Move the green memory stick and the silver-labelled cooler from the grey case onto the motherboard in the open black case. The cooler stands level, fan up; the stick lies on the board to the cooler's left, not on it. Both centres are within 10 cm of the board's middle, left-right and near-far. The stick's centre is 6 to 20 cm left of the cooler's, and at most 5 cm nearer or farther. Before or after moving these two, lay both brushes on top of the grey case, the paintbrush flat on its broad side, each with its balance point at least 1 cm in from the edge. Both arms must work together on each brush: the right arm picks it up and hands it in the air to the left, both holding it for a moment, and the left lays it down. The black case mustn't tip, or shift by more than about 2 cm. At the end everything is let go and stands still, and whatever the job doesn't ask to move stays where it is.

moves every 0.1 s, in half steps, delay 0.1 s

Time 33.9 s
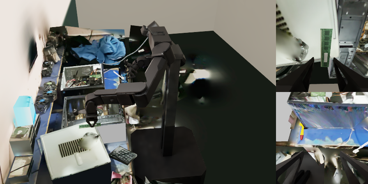C534 R475790735431572490486501599099e584755760 L431771563494600502483497598056e504695545

L499510506
L501514508
L499514508
L502514504
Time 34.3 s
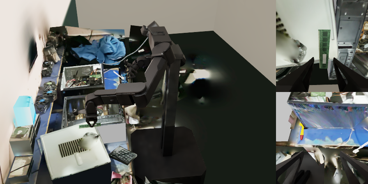C534 R475790735431572490486501599099e584755760 L430773564493600503484496599056e503696545

L502514502
L502516498
L502514498
L502512498
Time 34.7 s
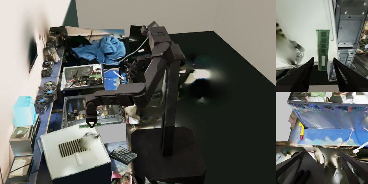C534 R475790735431572490486501599099e584755760 L430775565493600503484496599056e503697545

L500512498
L502516498
L502518500
L500500500500500500500
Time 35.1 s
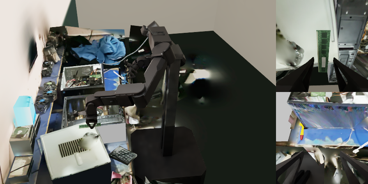C534 R475790735431572490486501599099e584755760 L430776564493600503484496599056e502698545

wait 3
L500502500500500500465
L500500500500500500465
L502502500500500500478
L502502500500500500492
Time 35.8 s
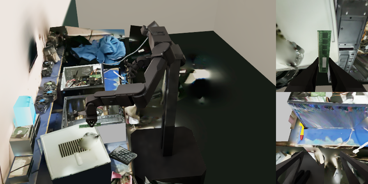C534 R475790735431572489486501599099e584755760 L430776564492600503483496599029e502698545

L502502500500500498492
L502502500500500498492
L500476502
L500452504
L497450550
L492458598497504506490
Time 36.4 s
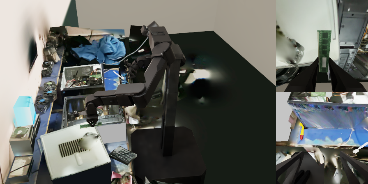C534 R475790735431572489486501599099e584755760 L431774565496600502481497598029e501698546

L497472634500510504490
L492480656500512504490
L497484652500512504490
L499484647500512502490
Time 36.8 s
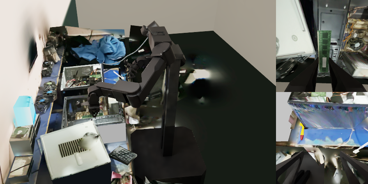C534 R474790734431572489485501599099e583755760 L432772587495600501479498598029e494700551

L500486641498510502490
L500486643498508504490
L499510627500508504490
L499536606500510504490
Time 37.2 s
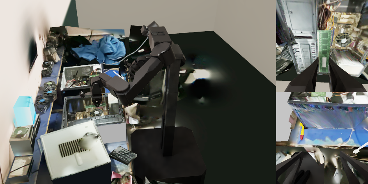C534 R474790734431572489485501599099e583755760 L432773614496600500481499598029e480706562

L501568554
L510598519
L503602486496496498490
L496592478496494500490
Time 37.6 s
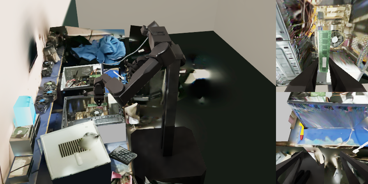C534 R475790735431572490486501599099e584755760 L433788628494600501487498599029e475717572

L494574481
L493556491
L489524493
L489502491
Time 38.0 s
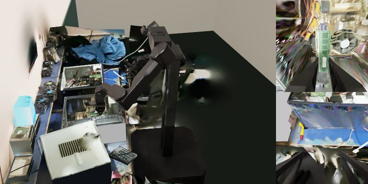C534 R475790735431572490486501599099e584755760 L434803625496600500486500599029e478726574

L486490495
L486488497
L488488495
L486488495
L490490497
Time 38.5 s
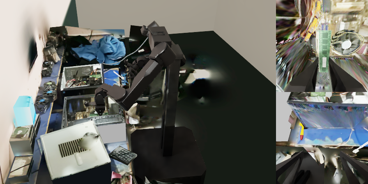C534 R475790735431572490486501599099e584755760 L434804625495600500485500599029e478726574

L492494495
L496496498
L496496498
L498496498
hold
L500528496
L500558496
L507578493
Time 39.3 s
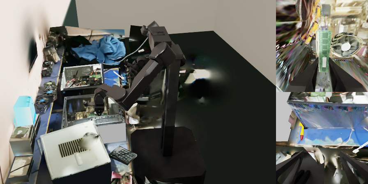C534 R475790735431572490486501599099e584755760 L431805624493600500486499599029e478727575

L517588496499498494490
L511566495499498494490
L505544494
L502528498
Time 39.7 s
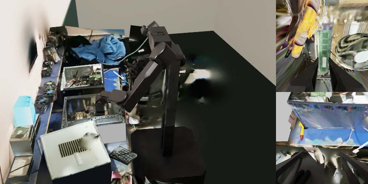C534 R475790735431572490486501599099e584755760 L432819623494600499485500599029e480734578

L508526503
L509518507502500498514e509516507
L509510507502500498510
L510506505502498498507
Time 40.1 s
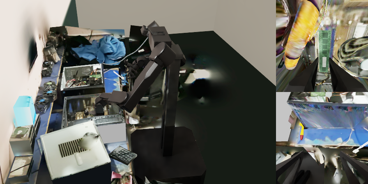C534 R475790735431572490486501599099e584755760 L432822622493600499485500599035e480736579

L508504505
L510504505
L508504505
L506502505
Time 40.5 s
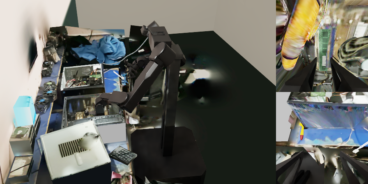C534 R475790735431572490486501599099e584755760 L432822622494600499485500599039e481736579

L502500504
hold
hold
hold
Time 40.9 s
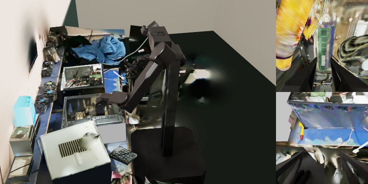C534 R475790735431572490486501599099e584755759 L433823623494600499485500599039e481736579

hold
R496506522500512500500 L500466500
R490516543500524500500 L500434500
R487522555500530498492 L493390511
R483526553500532498492 L481360508499504506500
R479520552500530502490 L479346514501506508500
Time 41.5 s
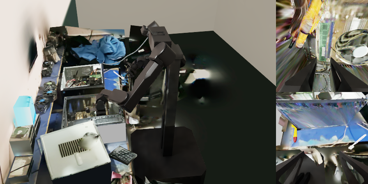C534 R473792742431572500500500600093e584756757 L435811623498600499481501598039e480732576

R481522552498530502495 L490352521501508506500e478424476
R485526555498530500493 L498356524500508504500e475424484
R483524551498530500496 L497358530499506506500
R483524551500530500493 L493396527507526515500
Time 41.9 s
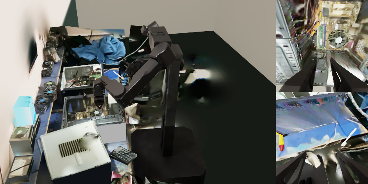C534 R471797753432572514520499598083e581760751 L433784627498600499481500598039e475719572

R483524551500530500495 L498438524512546521500
R483526551498532500492 L511472507510546517500e530474457
R483524553498532500495 L512478503510546517500e532476457
R483524549498530502493 L511476511513550515500
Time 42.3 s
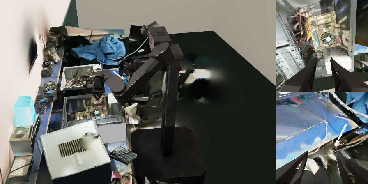C534 R468801764436572528539499592074e576765746 L432773633486599510511492599039e476711567

R485524551500530500495 L511478511512548517500
R487528549498530500492 L509476509512546517500
R481526546498530502495 L509476511512548517500
R483528549498530500493e452520493 L503476510512546519500
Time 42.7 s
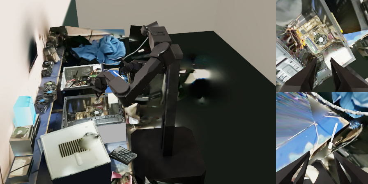C534 R466805775443571541557498582064e569769743 L434770637483595526548485586039e482708561

R483528549498530500495e450518499 L501476510512544519500
R483526547498526500493 L499478508512544519500
R483522555498528500495 L496480504510542519500e515496487
R483524549500526500494 L492482501510540519500e511498491
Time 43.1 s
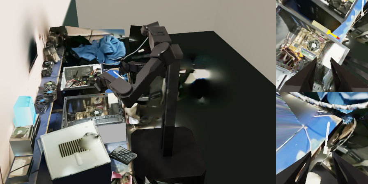C534 R464810784453572551573499568055e561773741 L437766643485589544579484560039e485707558

R484530539500520500500 L489480507514542519500
R492536521500510498500 L498490504511542515500
R499540514 L492488503508540517500
R499540506 L491486507510542519500
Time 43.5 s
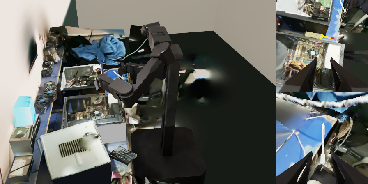C534 R462816790459571557580498560051e554775740 L439764647492581558596490528039e486707557

R498538504 L489478513512544519500
R494522499 L483480508505524513500
R494510499 L478486498
R492500499 L486488495e502498498
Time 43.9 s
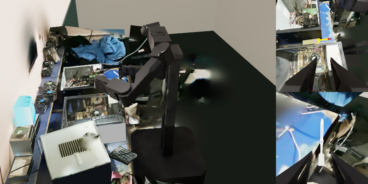C534 R463822791460572557580497560051e553775740 L439762649499577564600498504039e483706559

R492498499 L490488495
R492498499 L492490497
R492498499 L496496498
R494498497
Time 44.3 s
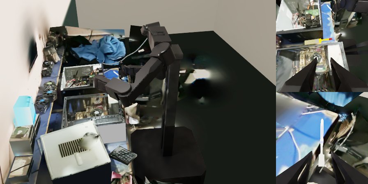C534 R462822791460571557580498560051e553775740 L438761649498577564600499505039e483706559

hold
hold
hold
R504504496498502500500
R507508495
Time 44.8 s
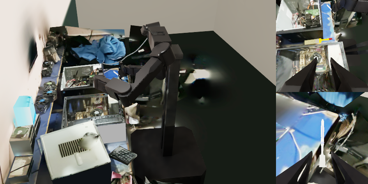C534 R462822791460571557580498559051e552775740 L438761649498577564600499505039e483706559

R507508493
R509512489
R511514487498502502500
R513514487
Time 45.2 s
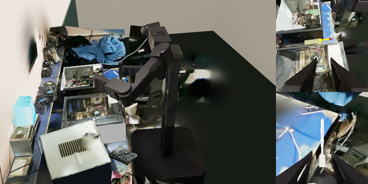C534 R462822791459571557581499559051e552776740 L438761649498577564600499505039e483706559

R513518489e509496507
R511520493e507494513
R508518497500496496500
R508516501
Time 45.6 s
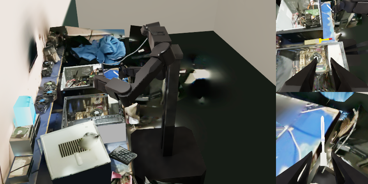C534 R462825789459571557582502557051e552776739 L438761648498577564600499505039e483706559

R510514503
R510516501
R508516501
R508516501
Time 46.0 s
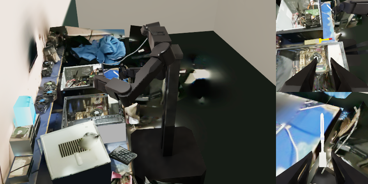C534 R463828790459571557582501557051e552776739 L438761648498577564600499505039e483706559

R500500500500500500500
R500500500
hold
hold
R498500498500498500460
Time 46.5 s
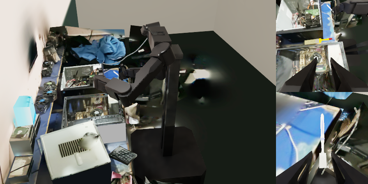C534 R462828790458570557582501558051e552776739 L438761648498577564600499505039e483706559

R498500498500498500460
R504500502500500498463
R504502500500500498484
R502502500500500500486
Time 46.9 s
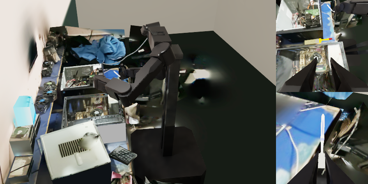C534 R462827790458570557582502557015e552776739 L438761648498577564600499505039e483706559

R502502498500500500486
R504502498500500500486
R504474496
R505446494
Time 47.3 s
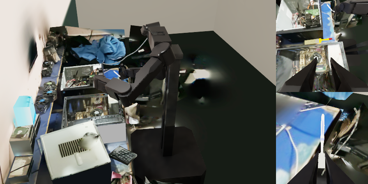C534 R462827790458571557582502558015e553775740 L438761648498577564600499505039e483706559

R503424474504478502490
R508420455506456505490
R529430447506448503490
R531432447506448503490
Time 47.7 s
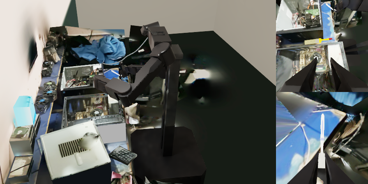C534 R463818782449572547569502572015e560772743 L438761648498577564600499505039e483706559

R520428440506444505490
R518428437504444504490
R522430440506444503490
R522432436504444502490
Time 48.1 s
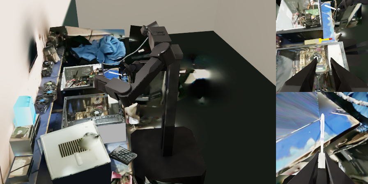C534 R467808770435572525537501593015e575763755 L437761648498577564600499505039e483706559

R523434432504444502490
R523432432504444504490
R523434428502444502490
R521438432504444502490
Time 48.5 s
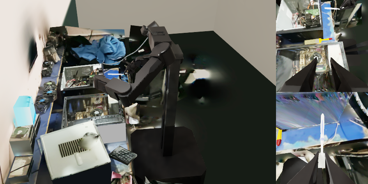C534 R471798757431572499499501600015e580752769 L437761648498577564600499505039e483706559

R513440429502444504490
R511444429502444502490
R503448426502442502490
R498448423500442502490
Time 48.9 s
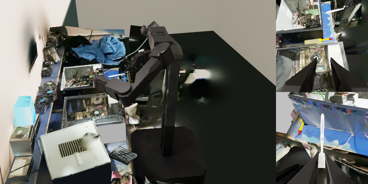C534 R474790744437572473461500592015e576744783 L437761648498577564600499505039e483706559

R475448409500444504490
R448438392499444508490
R429438383495442510490
R423448386497442510490
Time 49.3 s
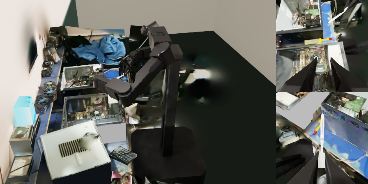C534 R470782726454574450429502570015e555744793 L437761648498577564600499504039e483706559

R414464395499444506490
R412472397500446504490
R409474399500448504490
R412474393498448502490
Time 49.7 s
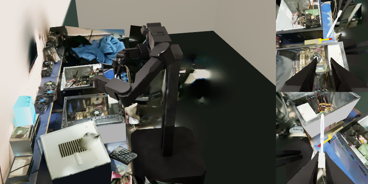C534 R454776705476573436406501535015e519751791 L437761648498577564600499504039e483706559

R413476387498448502490
R410476391498448500490
R438484410498468498490
R465494426500490500490
